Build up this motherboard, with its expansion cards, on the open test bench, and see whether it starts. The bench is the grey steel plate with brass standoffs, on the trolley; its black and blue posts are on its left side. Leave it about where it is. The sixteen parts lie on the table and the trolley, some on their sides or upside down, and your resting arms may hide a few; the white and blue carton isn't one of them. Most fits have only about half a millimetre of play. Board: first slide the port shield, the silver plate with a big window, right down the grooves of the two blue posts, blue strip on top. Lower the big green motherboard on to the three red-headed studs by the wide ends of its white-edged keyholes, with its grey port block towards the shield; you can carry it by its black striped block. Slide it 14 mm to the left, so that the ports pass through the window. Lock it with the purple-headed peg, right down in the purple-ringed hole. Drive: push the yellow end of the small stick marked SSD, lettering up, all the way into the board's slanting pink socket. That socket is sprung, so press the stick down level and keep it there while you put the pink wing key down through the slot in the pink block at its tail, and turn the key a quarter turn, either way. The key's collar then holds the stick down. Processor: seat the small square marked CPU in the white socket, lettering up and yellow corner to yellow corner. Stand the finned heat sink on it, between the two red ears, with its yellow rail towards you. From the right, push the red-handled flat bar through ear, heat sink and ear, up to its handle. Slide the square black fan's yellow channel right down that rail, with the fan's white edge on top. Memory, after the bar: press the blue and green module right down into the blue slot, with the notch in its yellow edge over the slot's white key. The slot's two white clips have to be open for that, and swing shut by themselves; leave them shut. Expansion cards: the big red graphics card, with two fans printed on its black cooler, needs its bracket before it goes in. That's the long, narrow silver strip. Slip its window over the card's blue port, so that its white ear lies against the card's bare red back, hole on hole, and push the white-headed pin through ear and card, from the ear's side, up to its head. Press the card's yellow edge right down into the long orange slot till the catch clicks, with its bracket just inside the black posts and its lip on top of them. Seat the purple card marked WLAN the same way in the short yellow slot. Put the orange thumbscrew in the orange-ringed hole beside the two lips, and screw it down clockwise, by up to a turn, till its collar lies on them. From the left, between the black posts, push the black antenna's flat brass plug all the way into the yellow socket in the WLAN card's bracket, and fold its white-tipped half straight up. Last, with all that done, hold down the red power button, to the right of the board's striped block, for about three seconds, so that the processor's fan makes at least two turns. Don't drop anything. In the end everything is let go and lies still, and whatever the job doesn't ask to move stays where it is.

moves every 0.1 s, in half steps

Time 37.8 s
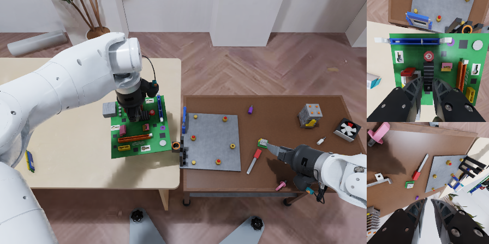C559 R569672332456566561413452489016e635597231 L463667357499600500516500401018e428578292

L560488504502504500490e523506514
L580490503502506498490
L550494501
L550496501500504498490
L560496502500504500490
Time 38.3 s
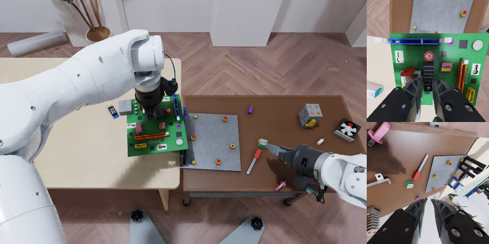C559 R569672332456566561413452489016e635597231 L478666357499600500512500401018e434579296

L576494501500506500490
L548496503
L548498503
L560500504500502500490
L578500501500506498490
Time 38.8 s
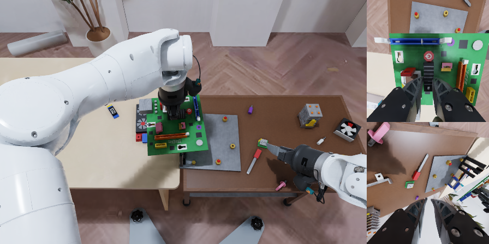C559 R569672332456566561413452489016e635597231 L493665357499600500509500400018e444580300

L548500503
L546504503500504500490
L558506504
L576508501500506500490
L548504501
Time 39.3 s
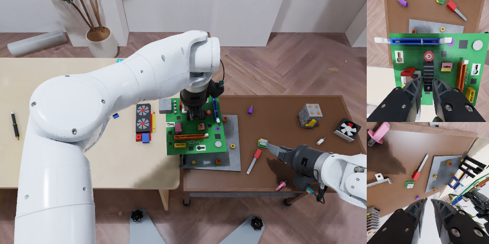C559 R569672332456566561413452489016e635597231 L507667358499600500505500400018e455582303

L546508503500504498490
L558512504500504500490
L574516499500506500490e572510503
L546510501
L539514507502504500490
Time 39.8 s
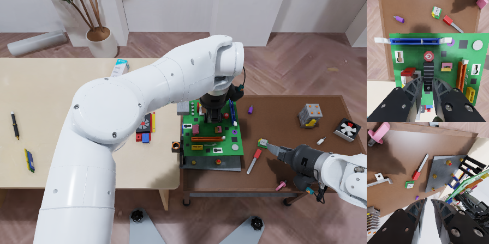C559 R569672332456566561413452489016e635597231 L522670358500600500501500400018e469585304

L551522507502506500490
L546522499500506500490
L526538502500508500490
L516550507502508500490
L514542501
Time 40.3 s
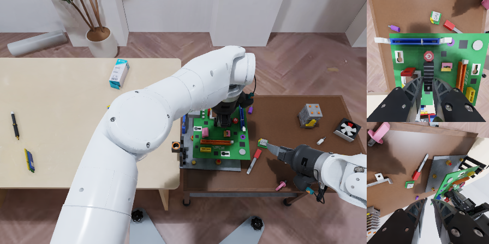C559 R569672332456566561413452489016e635597231 L531679358500600500494500400018e479592303

L502534502
L492532505
L490534501
L494520502
L494514504
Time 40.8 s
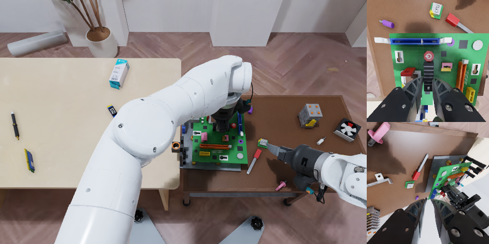C559 R569672332456566561413452489016e635597231 L530686358500600501494501400018e480596302

L496514504
L496516502
L496514502
L496514502
L496514502
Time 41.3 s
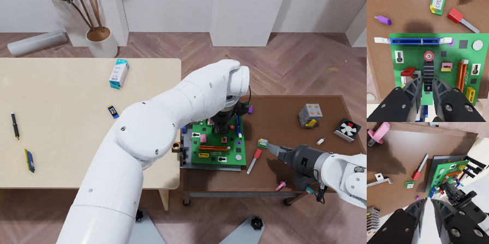C559 R569672332456566561413452489016e635597231 L529690358500600500494500400018e480598302

L496512502
L498506502
hold
hold
L498498504
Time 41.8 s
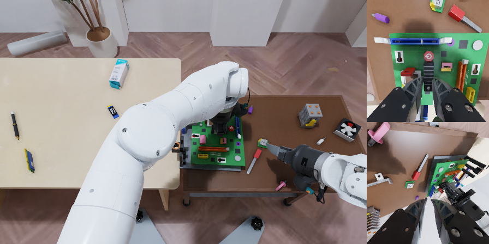C559 R569672332456566561413452489016e635597231 L529691358500600501494501400018e481599302

hold
hold
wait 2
L498504502
L498508504
L498508502
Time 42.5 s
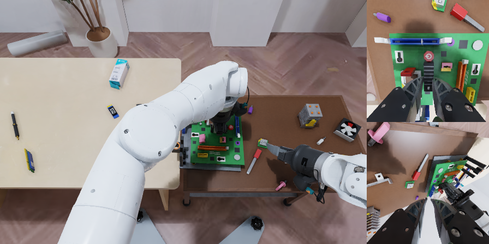C559 R569672332456566561413452489016e635597231 L529691359500600501494501400018e481600302

L500506498
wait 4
L500502498
L500502496
hold
hold
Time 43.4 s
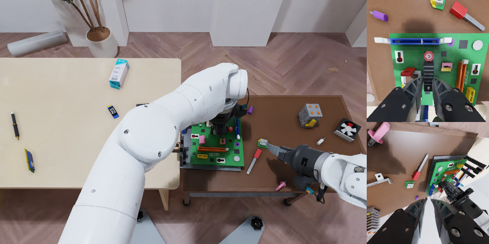C559 R569672332456566561413452489016e635597231 L528692358500600501494501400018e481600302

hold
hold
L500502502
L500504502
L500506502
L500508500
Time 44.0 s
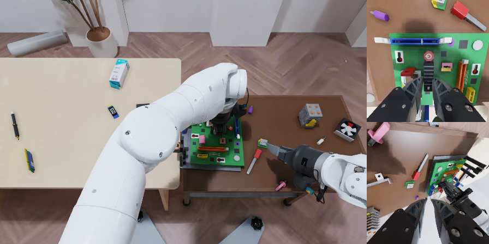C559 R569672332456566561413452489016e635597231 L529693359501600501494501400018e481601302

L500508498
L498506498
L500504500
Le508504497
hold
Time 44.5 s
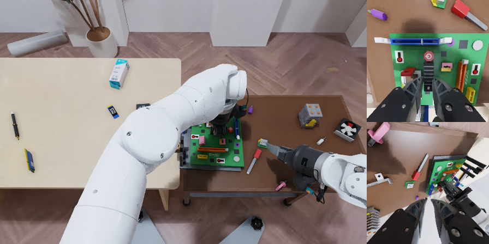C559 R569672332456566561413452489016e635597231 L529694359500600501494501400018e482601301

hold
hold
L500504500
L500508500
L500508500
hold
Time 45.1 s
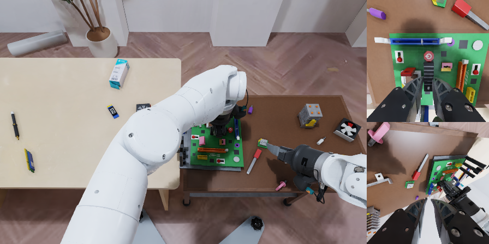C559 R569672332456566561413452489016e635597231 L529695359500600501494501400018e482602301

hold
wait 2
L496500498
L494502498
L494502498
L496500500
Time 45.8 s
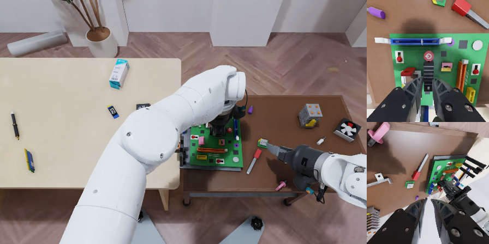C559 R569672332456566561413452489016e635597231 L528695359500600501494501400018e481602301

L496500498
L496500496
hold
L498500500
hold
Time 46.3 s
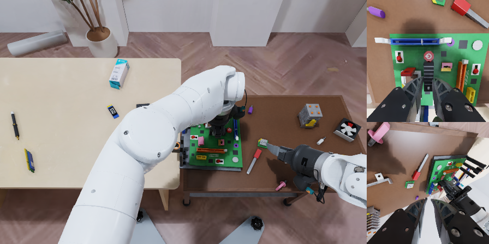C559 R569672332456566561413452489016e635597231 L528695359501600501494501400018e481602302

L496500504
L498500504
L498500504
L498500500
L498500498
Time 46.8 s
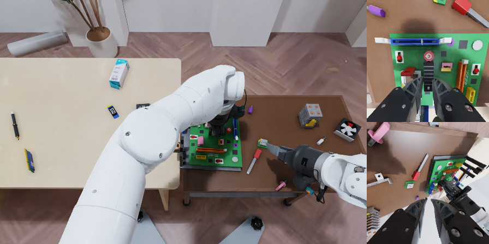C559 R569672332456566561413452489016e635597231 L527695359500600501494501400018e481602301

L498500496
L498500496
L498500498
L498502500
L498502502
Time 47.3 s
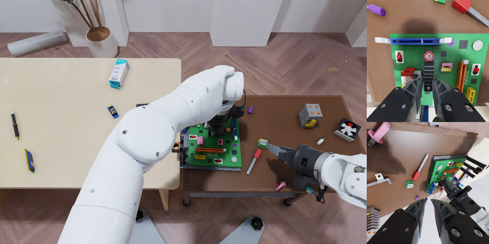C559 R569672332456566561413452489016e635597231 L527695359500600501494501400018e480601302

L500500504
L500500502
L498500500
hold
hold
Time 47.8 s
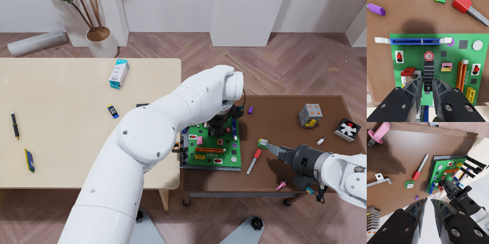C559 R569672332456566561413452489016e635597231 L527695359500600501494501400018e480602302

hold
hold
L496500500
L494500500
L492500501
L492500501
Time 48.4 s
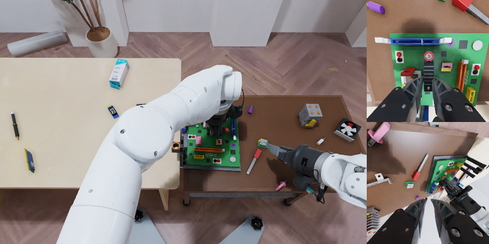C559 R569672332456566561413452489016e635597231 L525695359500600501494501400018e479601302

L494500500
L496500500
hold
hold
hold
hold
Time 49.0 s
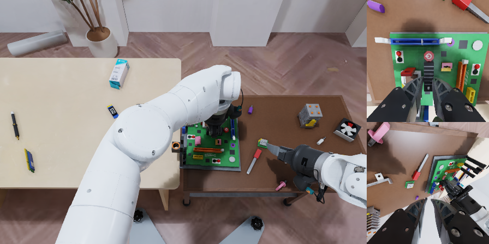C559 R569672332456566561413452489016e635598232 L525695359500600501494501400018e478601302

R497510520498506494513 L498500500500500500514
R495518540493510488513 L500500500500500500509
R484516559493510488508 L500482500500500500506
R485514571493512486500 L502466500
R486512559493510488500 L504464502
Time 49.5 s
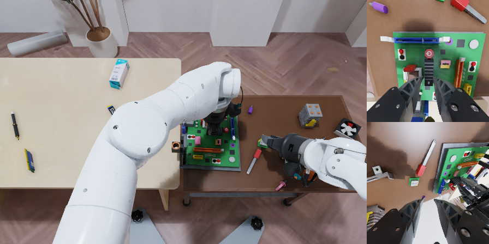C559 R569677344470574560408462501029e632603244 L524691359500600501494501400026e476598303

R484510559493510488500 L504464500500496498500
R486514565493512486500 L502460498500492498500
R480512567493510488500 L498458502500490500500
R484514565493512486500 L484460503500484500500
R487516571493514484500 L468460506500478498500
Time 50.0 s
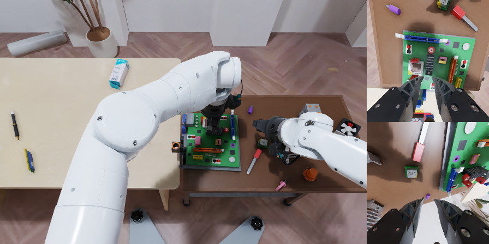C559 R567682358486581557404474513029e625609260 L522683359500600500503500400026e473593304

R482514565493512486500e444530568 L464462508502478498500
R486520565493514484500e436530566 L458466507502476498500
R488530561491516485500 L450470505500476498500
R487530547491514489500 L455476509500480500500
R493524539493512488500 L470480506500484498500
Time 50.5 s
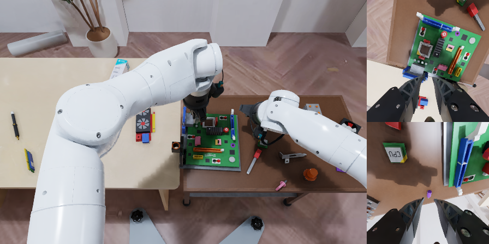C559 R565688374506585552405489529029e608615277 L509675361500600501527501404026e460588304

R496524532493512488500 L478482503500488498500
R496522526495510490500 L480484503500490500500e488478497
R497516522497508492500 L488486503500492500500e494476498
R499508512498504494500 L490492505
R499506510
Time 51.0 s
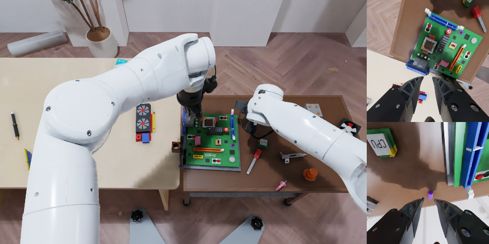C559 R566692379515587548407497536029e599616284 L505673362500600500534500406026e458585304

R499508510500502498500
R501512508
R499512508498502498500 Le506480500
R500514506 Le508478499
R496516504498502496500 L496496502
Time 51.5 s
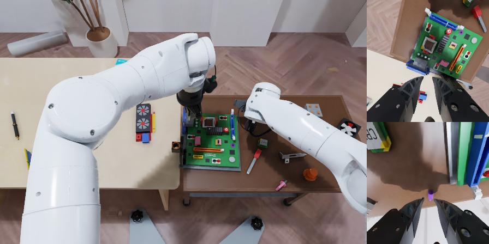C559 R567695382518587547407499538029e595617285 L505672362500600501534501406026e459583303

R498512502
R496506498
R498504498
R496504498
R496504496
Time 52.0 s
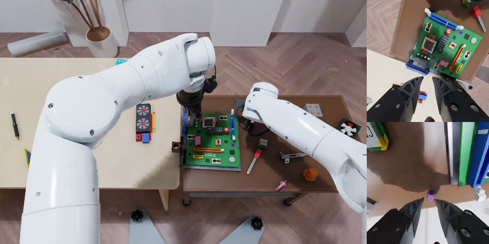C559 R567695382519586546408500538029e594617286 L505672362500600500534500406026e459583303

R496504496
R498504498
R498504498
R498504498
hold
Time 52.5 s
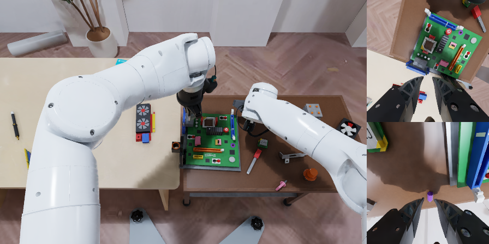C559 R566696382519587546407500538029e594618286 L505672362500600500534500406026e459583303

hold
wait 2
R502512504
R505520510
R505522508
R505516508
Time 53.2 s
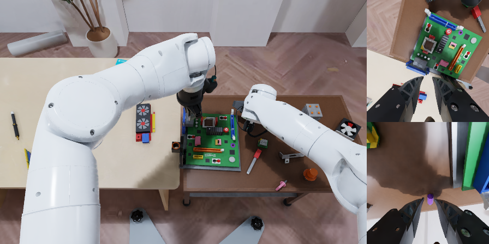C559 R567699383519587546407500538029e591619287 L505672362500600500534500406026e459583303

R502514506
R504514506
R502510504
R502510504
R502512506
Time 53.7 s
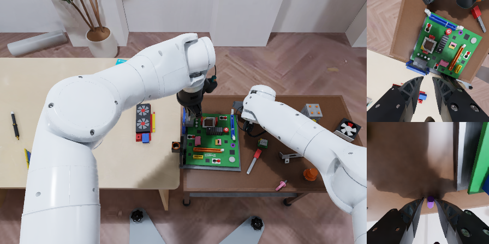C559 R567702385519587546407500538029e589619287 L505672362500600500534500406026e459583303

R502510504
R502504500500500500470
R500500500500500500470
R498500500500500500484
R500500500500500500487
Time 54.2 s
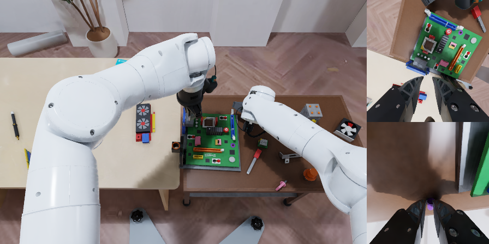C559 R567703385519587546407500538013e589620287 L505672362500600500534500406026e459583303

R500500500500500500487
R500500500500500500487
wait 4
R500478500
R500458500
R500452506505506510490
R501456508509514517490
R500466502510522523490
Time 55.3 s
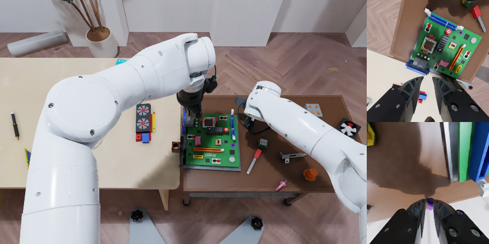C559 R567697384516587547409494542013e593618286 L505672362500600500534500406026e459583303

R496472498508526528490
R495478490506526528490
R495478488506526526490
R493480484504528526490
R491480483504528526490
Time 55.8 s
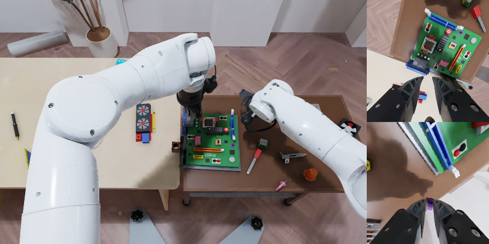C559 R565690382507587549429470563013e599620282 L505672362500600500534500406026e459583303

R489480479506528524490
R486480477504528524490
R484482475504526526490
R486482475504528526490
R486484471502528524490
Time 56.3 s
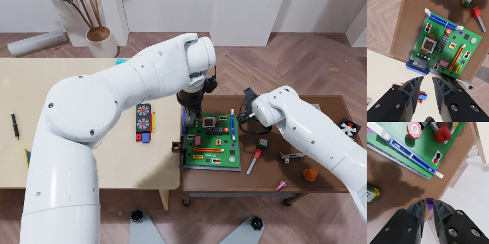C559 R562685376500586551456454577013e604623276 L505672362500600500534500406026e459583303

R482484469502528524490
R482484469504528526490
R482486467504528526490
R484486467502528524490
R482488467502526524490
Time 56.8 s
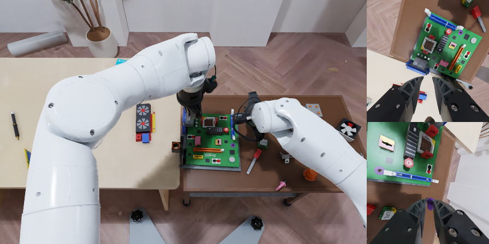C559 R557682368495584554489446584013e607628270 L505672362500600500534500406026e459583303

R482488469504528526490
R482490467502528526490
R480492465502526526490
R482492467504526526490e491546458
R484496467502526528490e485552453
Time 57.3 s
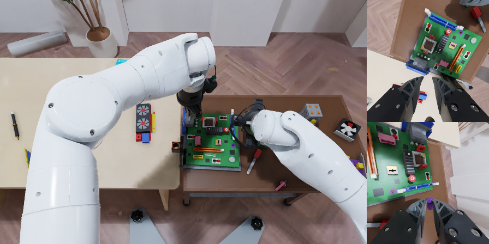C559 R553680360490581558523445581013e607636262 L505672362500600500534500406026e459583303

R478498467502526530490
R480498469504526530490
R480500469502524530490
R482502471502524530490
R484502475504522530490e452558437
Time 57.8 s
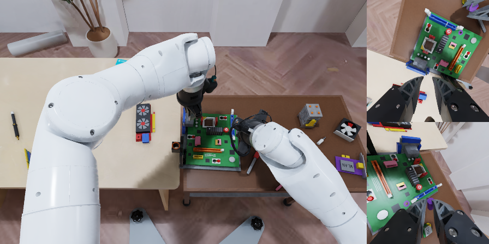C559 R549679353484576563553453570013e601648249 L505672362500600500534500406026e459583303

R484506475502522532490
R486506477502522534490
R489506479504520534490
R489510481504520534490
R491512485504518536490e423534431
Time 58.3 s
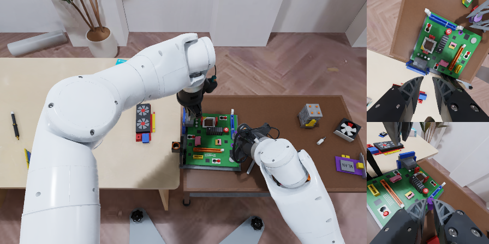C559 R545681349474567570576469557013e587659233 L505672362500600500534500406026e459583303

R493510486504516536490e422526435
R499514488504516536490
R497514492504516536490
R502516494504514534490
R502516496504510534490
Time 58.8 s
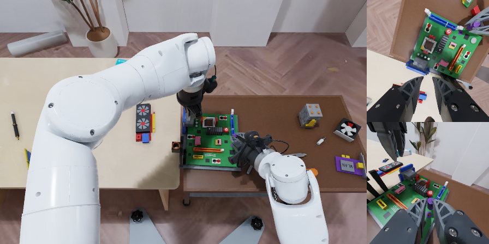C559 R544683347465554576588491547013e572663221 L505672362500600500534500406026e459583303

R506520498501508520490
R506522498500504506490
R500516500
R502516500500502502490
R502514500
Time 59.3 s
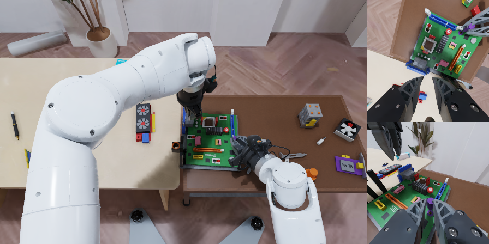C559 R544687347462550578590498544013e568663218 L505672362500600500534500406026e459583303

R502514500500500504490
R502508500
R502504500
hold
hold
R502504498
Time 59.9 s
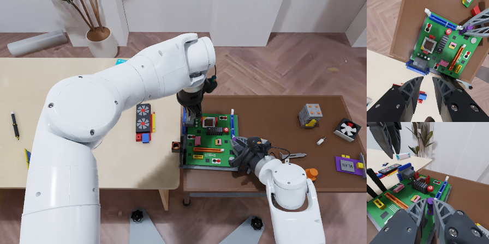C559 R544689346461549578590499545013e568663218 L505672362500600500534500406026e459583303

R502508498
R502510498
R500508498
R500506500
R500508500
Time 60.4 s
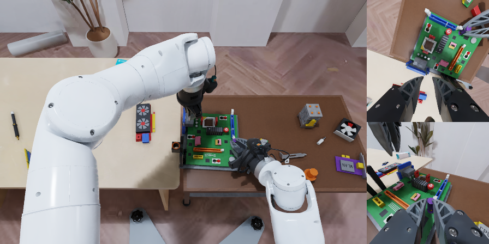C559 R544691346461549578589499545013e568663217 L505672362500600500534500406026e459583303

R502506500
R502506500
R500506500
R500508500
R500506500
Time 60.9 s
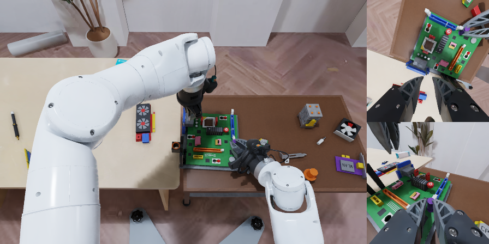C559 R544692346461549578590499545013e568663217 L505672362500600500534500406026e459583303

hold
hold
hold
R500504500
R500512500
R500514500
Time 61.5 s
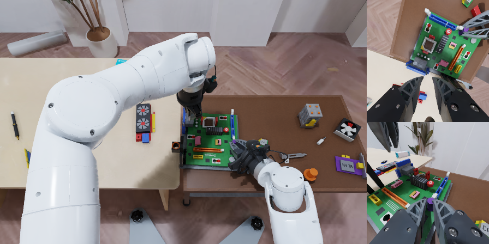C559 R544694346461549578590499545013e568663217 L505672362500600500534500406026e459583303

R500508500
hold
hold
hold
R500500500500500500514 L482506505502510500511
R500500500500500500509 L465510510504518502511
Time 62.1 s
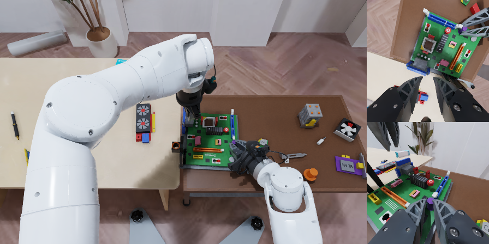C559 R544694346461549578590499545018e568663217 L503673363500600502529501404033e458582303

R507492485500500500506 L441512514504524504507
R514482471 L433512517504528506500
R514484475 L449508511502518504500
R516484477502498494500 L451508509502518504500
R518478475505494490500 L439510514504526506500
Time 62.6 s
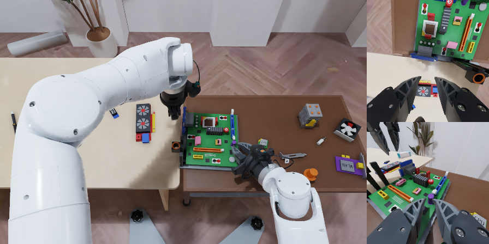C559 R547691341461549578589498546022e570662212 L490676366498600505507506400037e452581302

R520480477505494490500 L439510514502522506500
R527476488507490485500 L441508512502520504500
R536468498511488479500 L433508517502524504500
R536468504511490479500 L433508515502522506500
R537466514509488479500 L437508514502522506500
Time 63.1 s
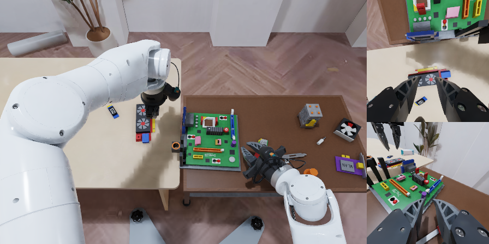C559 R553685339461549578584484552022e578660210 L476678369495600508487507401037e446580301

R546460525511486477500 L431508517502524506500
R546456531513490479500 L437508516502520506500
R544458531513490481500 L437508516504522506500
R544458533513486479500 L433512517504526506500
R542464529509490481500 L441510512502520506500
